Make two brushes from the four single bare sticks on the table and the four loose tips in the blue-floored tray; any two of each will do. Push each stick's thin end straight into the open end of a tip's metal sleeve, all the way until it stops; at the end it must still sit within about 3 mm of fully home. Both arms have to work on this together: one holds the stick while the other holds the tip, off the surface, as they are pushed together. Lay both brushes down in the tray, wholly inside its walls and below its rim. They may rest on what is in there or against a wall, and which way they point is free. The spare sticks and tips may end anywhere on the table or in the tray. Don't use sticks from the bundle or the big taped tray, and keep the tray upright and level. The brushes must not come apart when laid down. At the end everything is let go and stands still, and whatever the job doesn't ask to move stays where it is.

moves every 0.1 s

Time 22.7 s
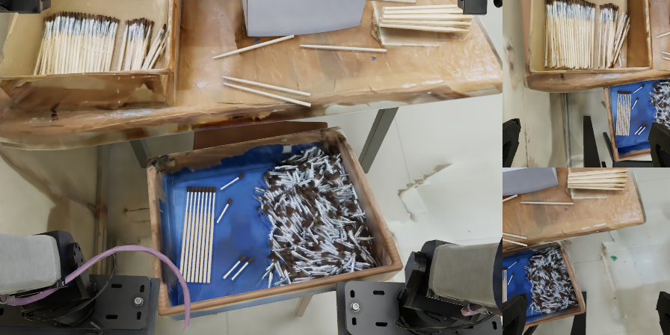C564 R569603349502588547600500496090 L432605352503590544600497498090

R494505502500496500460 L506510498500503500460
R488510505500492500460 L512519496501506500460
R481517507499488500460 L518530493501509500464
R474519508500485500480 L523530493504512500484
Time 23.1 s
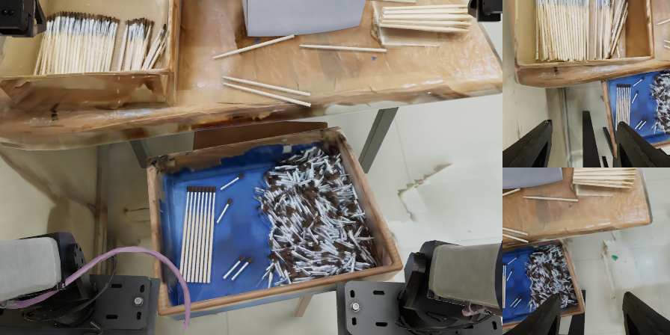C564 R566607350499589545600499502038 L436614350506591541600496494040

R472518510501483500488 L525529496506514500491
R480511507502487500500 L518517501506511500500
R480508508503487500500 L519518502506511500500
R478510508503486500500 L520521502507512499500
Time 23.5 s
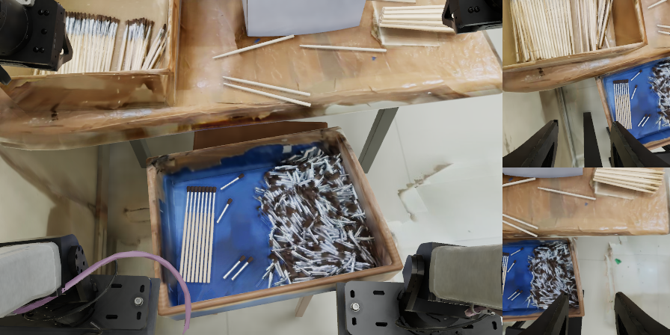C564 R560613353494590544599499515031 L441623348510591541599497483036

R473516509502483500500 L525531497506514499500
R479512506501487500500 L519520499505510499500
R480511507501487500500 L520518502506511499500
R478513509501486500500 L521520502507511499500
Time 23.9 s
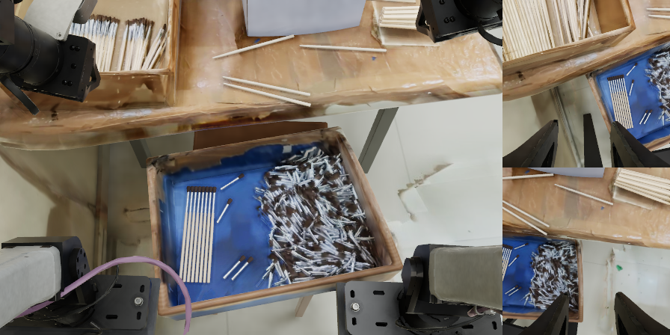C564 R554617355489589543596498528031 L447633346514590541596497473036

R473520510500483501500 L526530497506514499500
R479517507499486501500 L520520499505511498500
R479516508500486501500 L520518502506511498500
R477515509501485501500 L521520503507511498500
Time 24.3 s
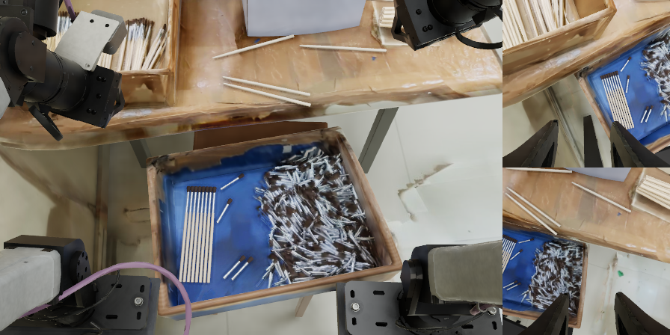C564 R548622357483590541591498540031 L453642344519590540593497463036

R472520509500483501500 L526530498506514498500
R478517506499487501500 L520521499505511498500
R478516507499486501500 L520519502506510498500
R476516507500485501500 L523520503507511498500
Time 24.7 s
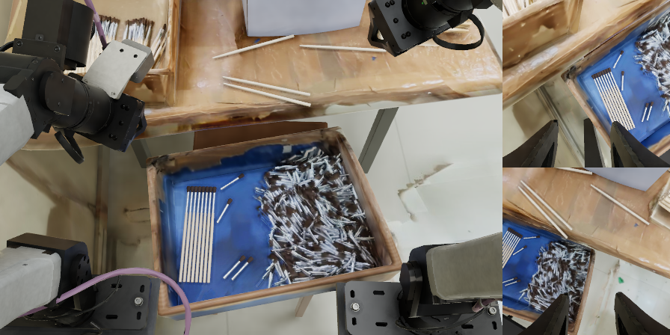C564 R542627359478590538585499552031 L459652341524589539588497453036

R472520508500483501500 L527529498506513498500
R478518505499486501500 L520521499504510498500
R478517505499486501500 L520521502505510498500
R476517506500485501500 L523522503506511498500
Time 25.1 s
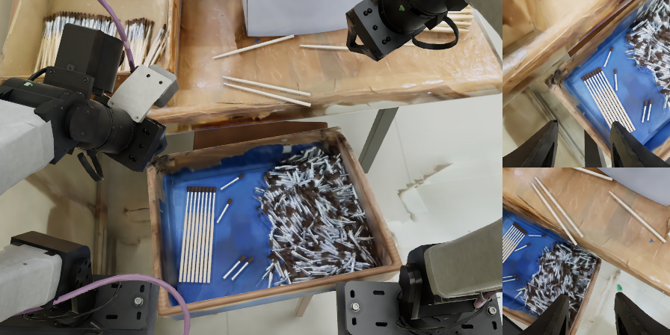C564 R536632362474590534578498563031 L465661339528589537583498444036

R472521507499483501500 L527532498505513498500
R478518504498486501500 L520523500504510498500
R478518504499486501500 L520520504506509497500
R476517504499485501500 L524520506507511496500
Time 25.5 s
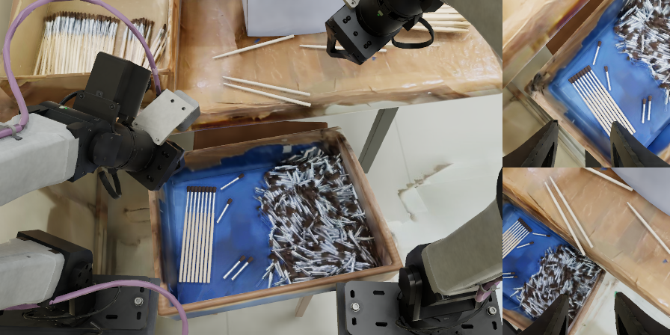C564 R530638364470591530569499573031 L471671337531589534576498436036

R471520505499483501500 L528530501506513497500
R477517503498486501500 L522522501505510497500
R478516504499486501500 L522520506507509496500
R477514506500485501500 L524520512508509495500
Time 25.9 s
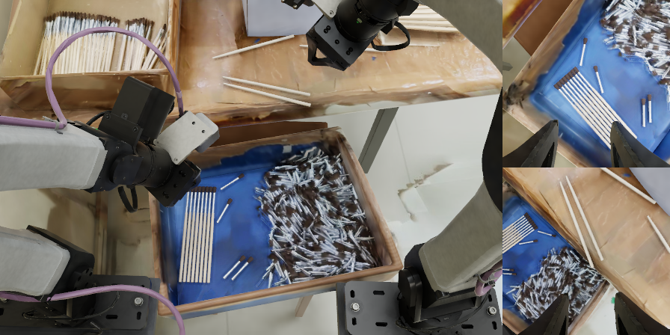C564 R524644365468591524559499581031 L476682336534589531570498428036

R472517507499482502500 L526531510507510496500
R476512506499486502500 L520522508506508496500
R476513507500486502500 L521519514508507495500
R474515508501485502500 L522519521509506494500
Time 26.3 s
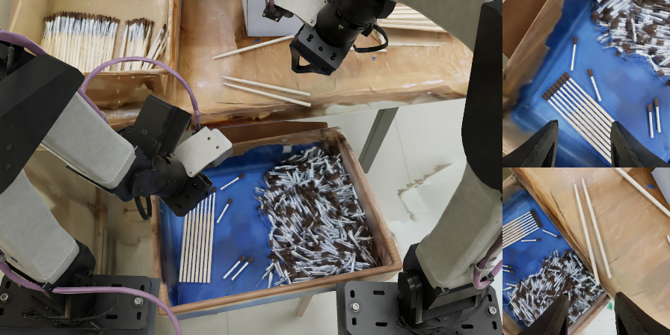C564 R518650367465592518548501588031 L479693336535589529565498424036

R469521509500483502500 L523530519506507495500
R475517506500487502500 L520520517506505495500
R478520505500489502500 L521515523508504494500
R481519505501491503500 L520514525508504494500
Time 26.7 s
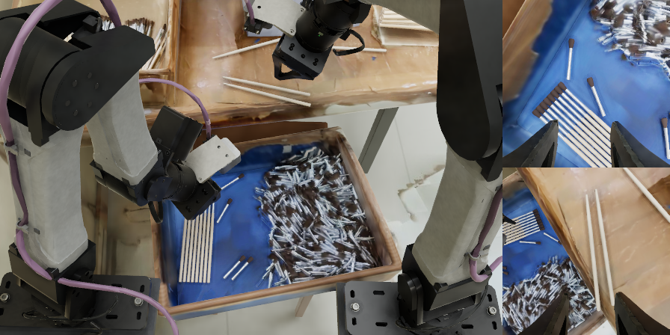C564 R512657369463592514537500593031 L483703339537589529563499422036

R481523505500492503500 L517520523506503495500
R483524502499493502500 L513520517504503496500
R485520500498494502500 L511514513504503496500
R488517498498495502500 L510510512503503497500
